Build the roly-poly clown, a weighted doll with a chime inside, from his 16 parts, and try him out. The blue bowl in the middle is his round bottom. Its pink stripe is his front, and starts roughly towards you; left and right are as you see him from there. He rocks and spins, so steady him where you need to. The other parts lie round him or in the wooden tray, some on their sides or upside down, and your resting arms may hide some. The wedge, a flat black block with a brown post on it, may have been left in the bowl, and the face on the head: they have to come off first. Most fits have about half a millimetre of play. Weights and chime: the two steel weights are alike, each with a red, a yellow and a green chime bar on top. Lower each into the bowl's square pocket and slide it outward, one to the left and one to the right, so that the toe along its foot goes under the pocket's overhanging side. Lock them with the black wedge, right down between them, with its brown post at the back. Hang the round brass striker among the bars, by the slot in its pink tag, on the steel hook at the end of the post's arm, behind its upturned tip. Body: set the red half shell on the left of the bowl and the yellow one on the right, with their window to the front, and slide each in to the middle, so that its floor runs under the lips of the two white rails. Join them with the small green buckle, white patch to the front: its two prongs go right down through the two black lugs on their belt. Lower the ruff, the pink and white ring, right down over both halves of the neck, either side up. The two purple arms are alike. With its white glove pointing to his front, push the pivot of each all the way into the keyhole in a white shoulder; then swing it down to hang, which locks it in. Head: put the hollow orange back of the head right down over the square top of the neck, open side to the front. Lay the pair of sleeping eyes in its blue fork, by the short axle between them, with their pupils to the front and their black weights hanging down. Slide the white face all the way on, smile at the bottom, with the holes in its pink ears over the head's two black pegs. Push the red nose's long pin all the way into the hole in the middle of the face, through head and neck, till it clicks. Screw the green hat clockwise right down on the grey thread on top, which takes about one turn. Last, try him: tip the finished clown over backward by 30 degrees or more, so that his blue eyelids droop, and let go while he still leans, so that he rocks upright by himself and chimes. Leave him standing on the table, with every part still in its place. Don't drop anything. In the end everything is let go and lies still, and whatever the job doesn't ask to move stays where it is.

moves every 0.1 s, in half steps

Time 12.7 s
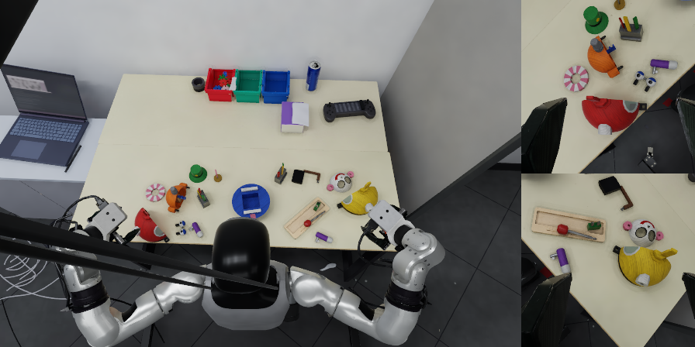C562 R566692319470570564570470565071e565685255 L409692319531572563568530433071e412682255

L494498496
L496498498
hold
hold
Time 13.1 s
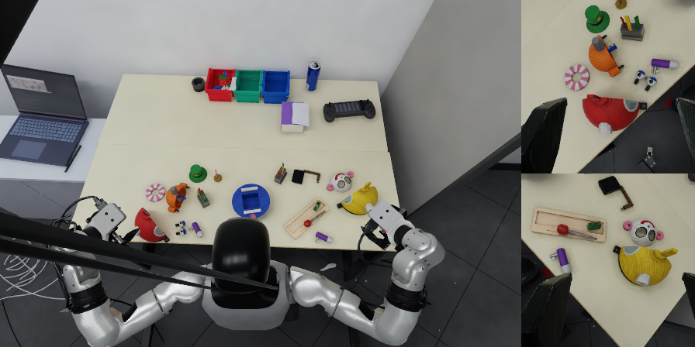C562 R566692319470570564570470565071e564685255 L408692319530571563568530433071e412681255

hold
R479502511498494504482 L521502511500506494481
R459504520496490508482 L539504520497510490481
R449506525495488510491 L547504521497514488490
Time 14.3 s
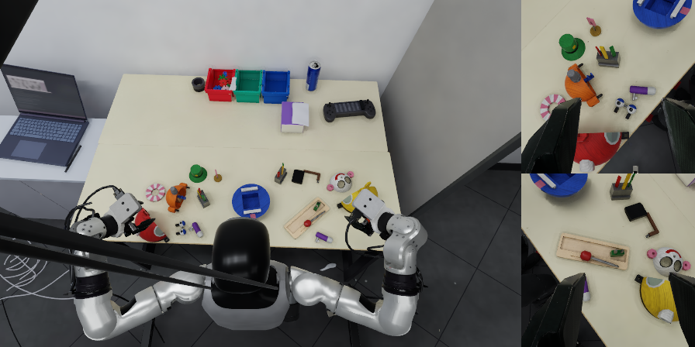C562 R554693325456569557565480574053e565681260 L420693325545569556563520425053e411678259

R484502507498496504500 L519500509500506496500
R488502505498496504500e496488500 L510500505
R494502502e496490496 L506500502e504492498
R498496502 Le506490496
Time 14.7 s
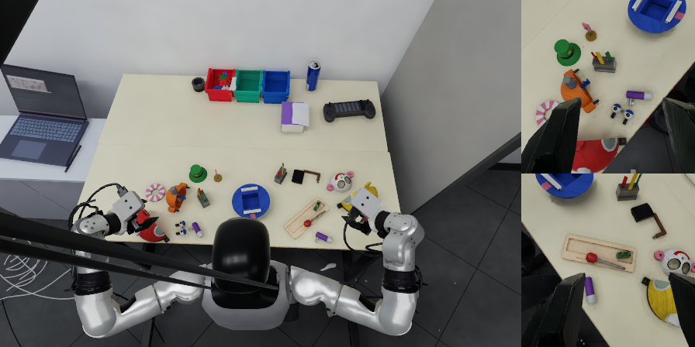C562 R553694325454570555564483575053e565680260 L422693326547569555562519424053e411678260

R498492502
R500494500 L502496502
R498496500
hold
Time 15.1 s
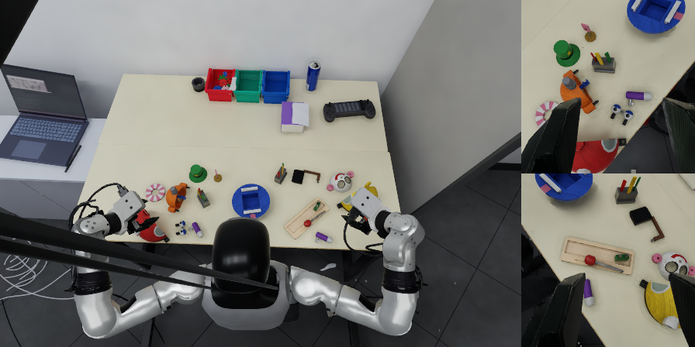C562 R553694326454569556564482575053e565680260 L422693326547569555561519423053e411677260

hold
hold
hold
R479506513504492506479 L521506511502506494480
R457514524507486514479 L543512522505512486480
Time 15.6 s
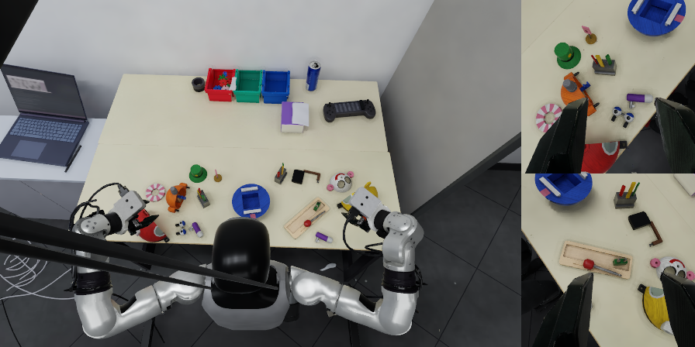C562 R551693327451567557562481576038e565680260 L424694327549567555561519423039e411678260

R442522531507482518490 L558516529509518481490
R445522529505484518500 L556518529507516484500
R453520525505486516500 L547516525505514486500
R465516518503490512500 L537512518503512488500
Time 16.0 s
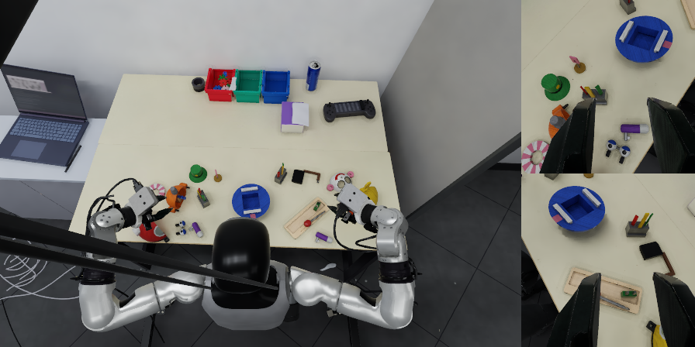C562 R542696332440559554557483581033e567682263 L432696332560560553555517419033e409679263

R471512514503492510500 L531510514503510490500
R475510511502492508500 L527508513504508492500
R478508509502494508500 L523506511504506494500
R482506507502494506500 L521504509504506496500
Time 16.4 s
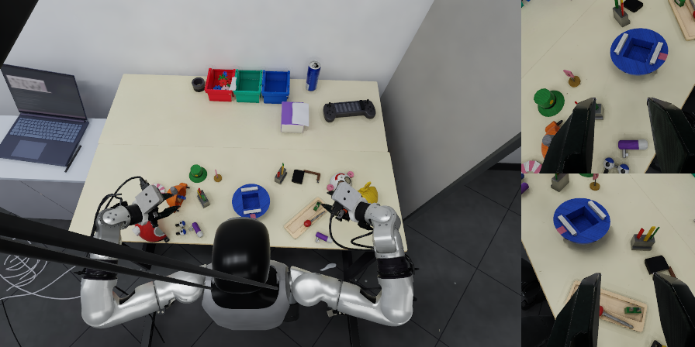C562 R538698334436555553554484582033e567682265 L436698334564556552553516417033e408680265

R482506507500494506500 L519504509504506496500
R482506507500494506500 L518504507504506496500
R484506507502496506500 L518504507504506496500
R488504507 L516502505502506496500
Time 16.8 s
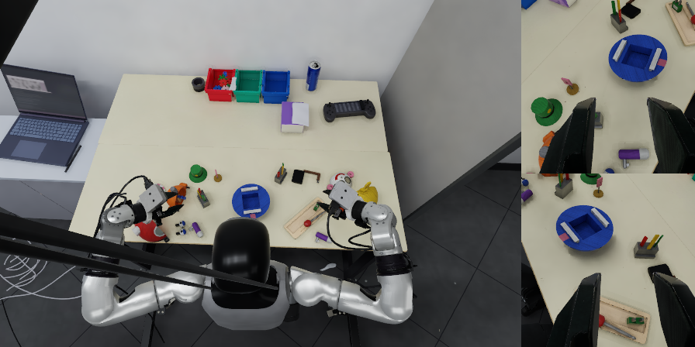C562 R536699335433553552553484583033e567682266 L439699335567553552552516416033e408680266

R490502503 L512502503
R494502500 L506500502
L504498502
L504498502
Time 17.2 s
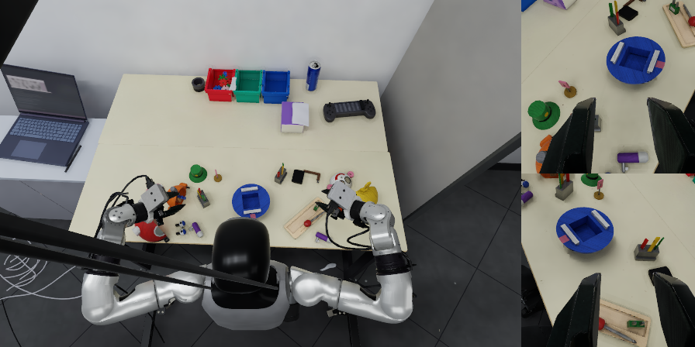C562 R535699336433552552553484584033e567682266 L439699336568553551551516415033e408680267

L504496500
L502496500
hold
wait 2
L496504504512500501528
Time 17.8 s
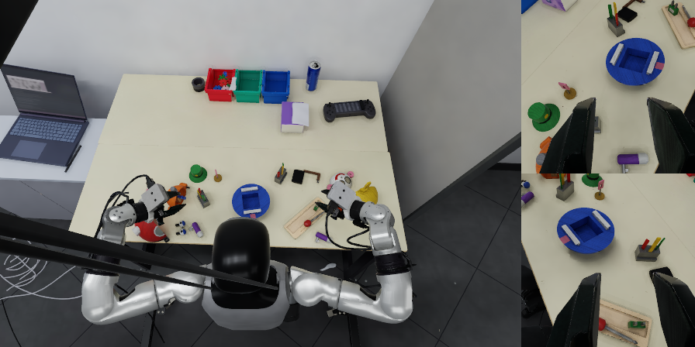C562 R535699336432552552552485584033e567682266 L440699336568552551550517415039e408681266

L490508507524498503528
L486516509536498504515
L484520509540498504500
L486524509542500504500
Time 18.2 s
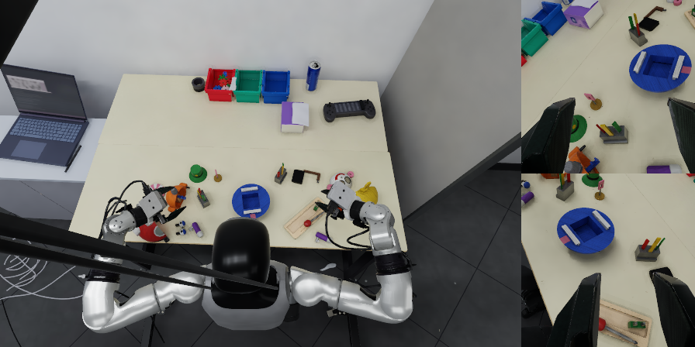C562 R535699336432552552552485584033e567682266 L437700338567540563552536422060e408684262

L486526507542500502500
L488528507542502502500
L486530507542502502500
L486536509542502502500
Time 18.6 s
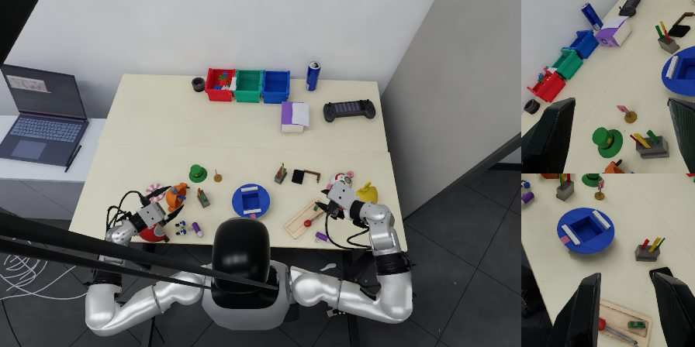C562 R535699336432552552552485584033e567682266 L434703340566521572552557436060e407689262

L488540507540504500500
L492548508540506500500
L494556508538508500500e492574536
L503576514530510502500e498592542
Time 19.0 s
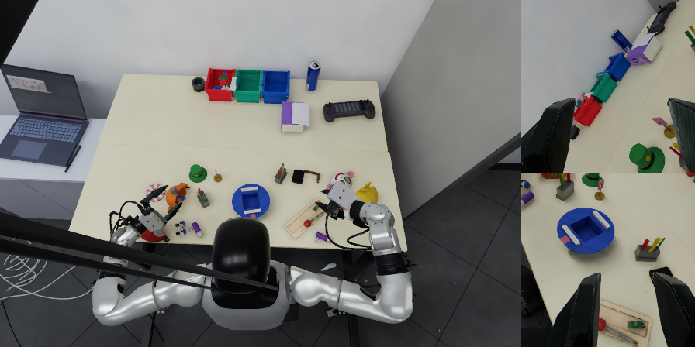C562 R535699336432552552552485584033e567682266 L431707344567498574551573456060e406700268

L507594520520510505500
L513590515508510508500
L521588517491506511500
L529586520477502515500
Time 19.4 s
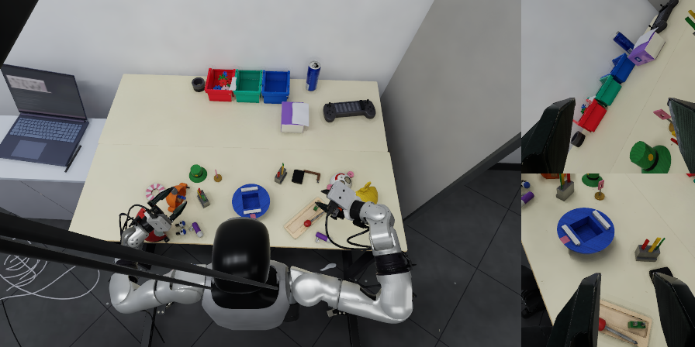C562 R535699336432552552552485584033e567682266 L432720348569496572548578459060e407713275

L527570523477500513500
L525554521471498512500
L527546519464496510500
L527540517458494510500
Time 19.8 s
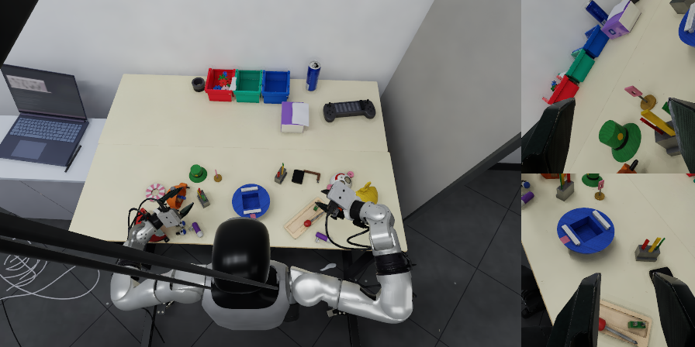C562 R535699336432552552552485584033e567682266 L435730353566515574544572446060e407712276

L523534517456490506500
L519528515456490506500
L517528513456490506500
L515524511456492506500
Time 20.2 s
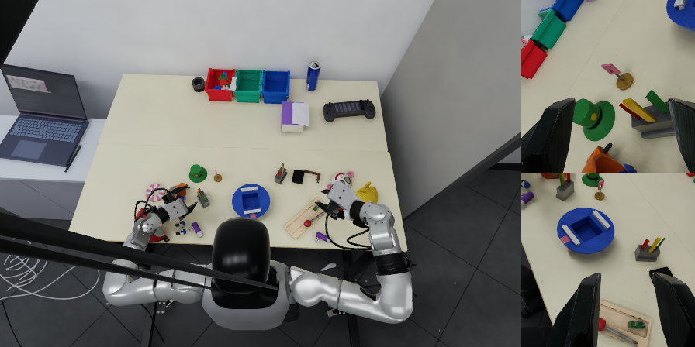C562 R535699336432552552552485584033e567682266 L437735356559537572545559433060e405705279

L515522509456492506500
L510522505454492506500
L508522504452492507500
L504522504452494509500
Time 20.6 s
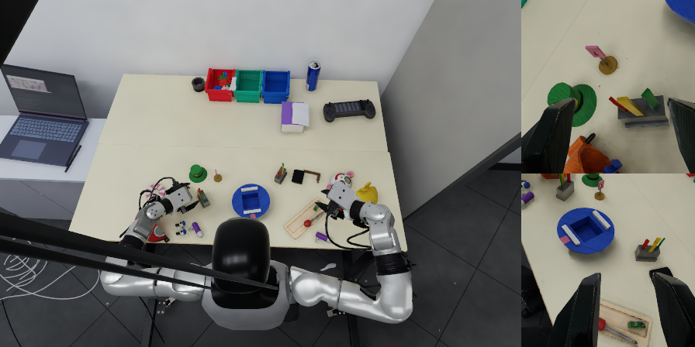C562 R535699336432552552552485584033e567682266 L438737359554556563547542422060e405700285

L502524502450494509500
L496526498451494511500
L492530496449492511500
L488528497451494511500
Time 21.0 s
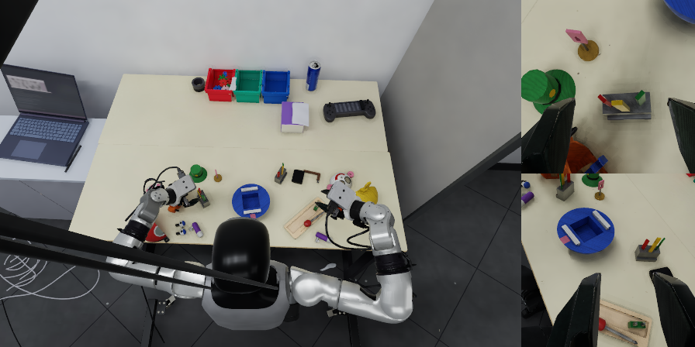C562 R535699336432552552552485584033e567682266 L439739360551573546547521415060e407700295

L484524499451494513500
L480520501455494514500
L480518501459494514500
L480514497475496511500
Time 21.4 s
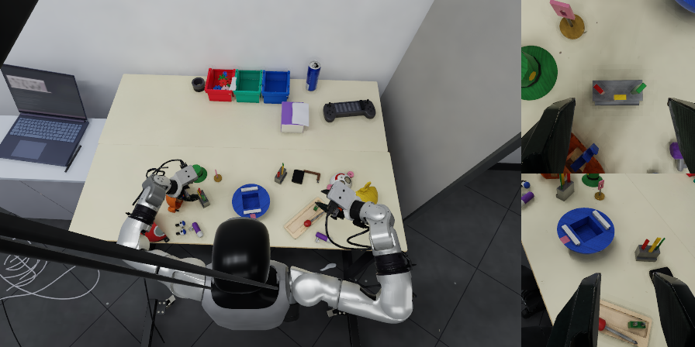C562 R535699336432552552552485584033e567682266 L438741362546584528549502413060e410700304

L484510495488498509500
L490502497498500506500
L494498502
L494496502
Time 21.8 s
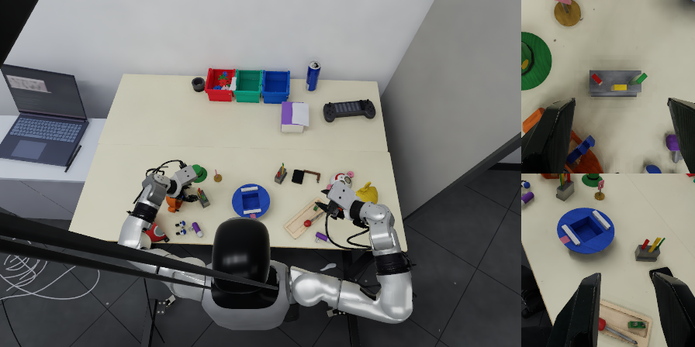C562 R535699336432552552552485584033e567682266 L437742361544586525550499414060e411700306

L494496502
L498496502
L500496502
L500496502
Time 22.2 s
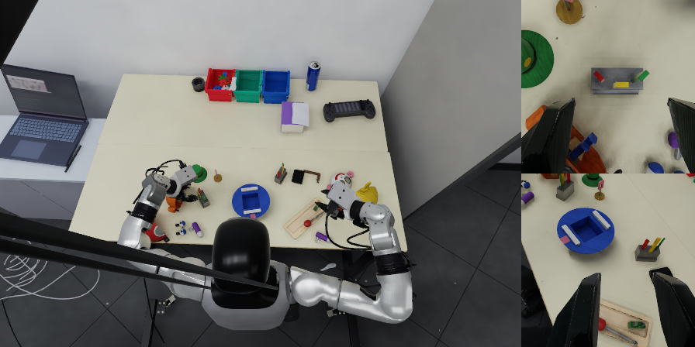C562 R535699336432552552552485584033e567682266 L436742361543586525550500413060e411700305

hold
hold
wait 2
L508518504
L516538507
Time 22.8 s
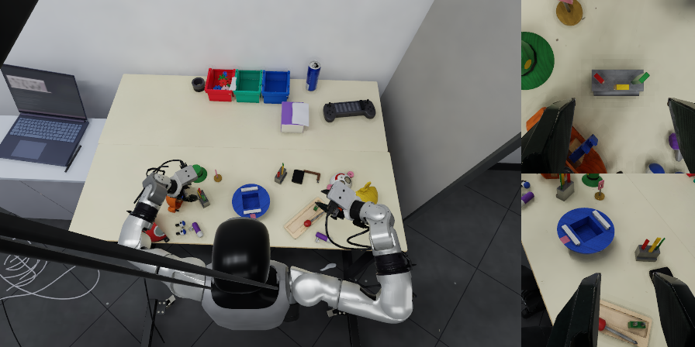C562 R535699336432552552552485584033e567682266 L437743361543586525550501413060e411701306

L523548509
L519548509
L517542509
L517538509
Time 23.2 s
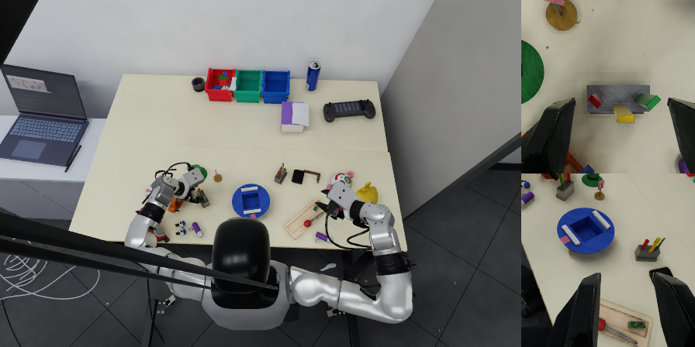C562 R535699336432552552552485584033e567682266 L441750363543586525550501413060e413705308

L510526503
L504514500
L502508498500500500460
L502506498500500500460
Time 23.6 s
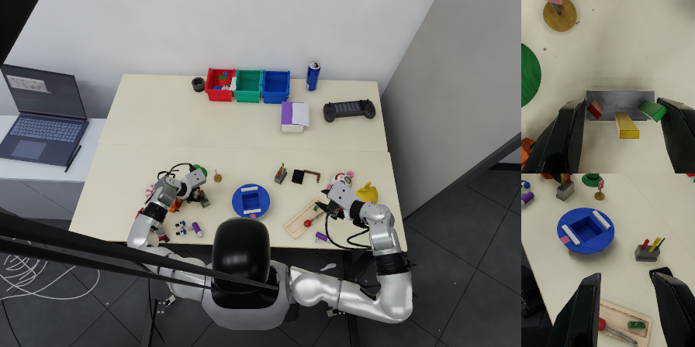C562 R535699336432552552552485584033e567682266 L441752364543587526550501413045e414706309

L502504498500500498460
L502504498500500498460
L502504498500500498460
L502504498500500500460
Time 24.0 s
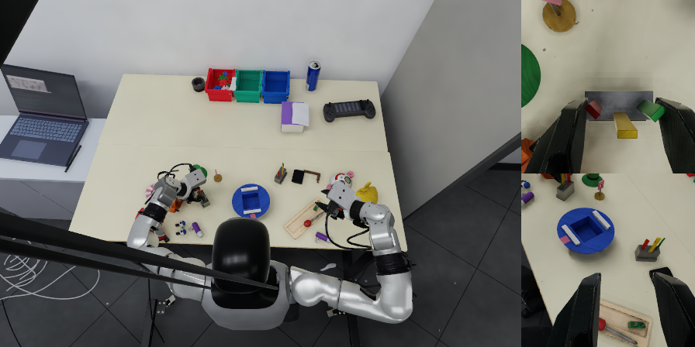C562 R535699336432552552552485584033e567682266 L442752364543586526550501413044e414706308

L502486498
L500470498
L500454498
L504438504
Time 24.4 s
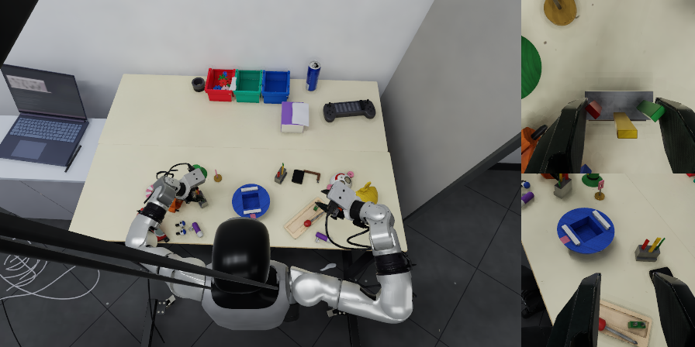C562 R535699336432552552552485584033e567682266 L441750363541588525551501414044e413705308

L506450508
L504468506
L504478506
L504478508
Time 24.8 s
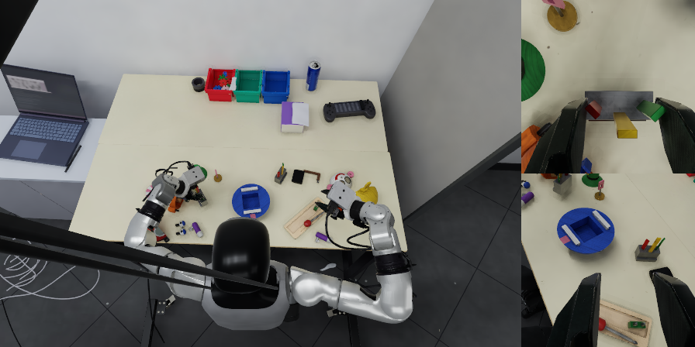C562 R535699336432552552552485584033e567682266 L441747362541588524551500414044e413703308

L504478508
L504478508
L504484508
L502490504
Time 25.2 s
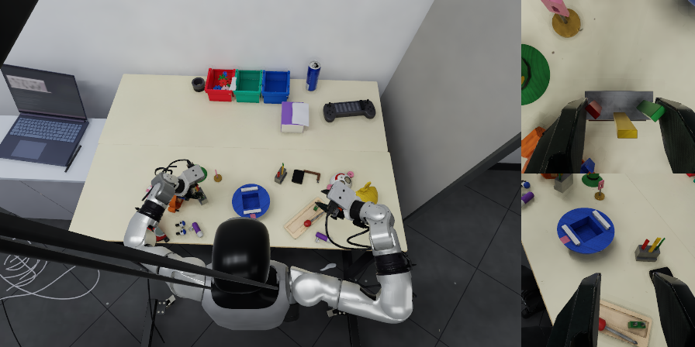C562 R535699336432552552552485584033e567682266 L441745363542587526550501414044e413702309

L500494502
hold
hold
hold
hold
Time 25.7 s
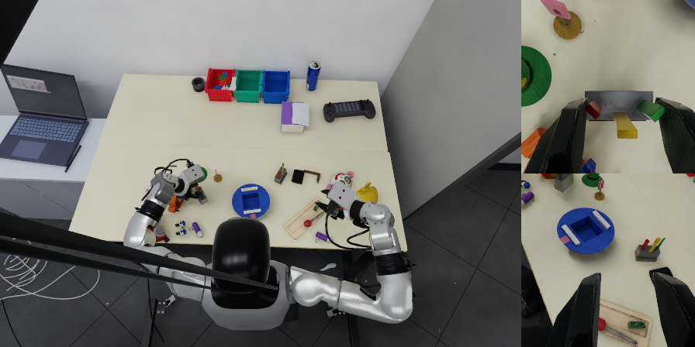C562 R535699336432552552552485584033e567682266 L441744363543587526550501413044e413702309

R507476482502498500531 L526486497500506498490
R512454461504496502531 L550474491498512494490
R512456465506498502518 L549478489498512494490
R510456461508496502500 L553484485496512496490
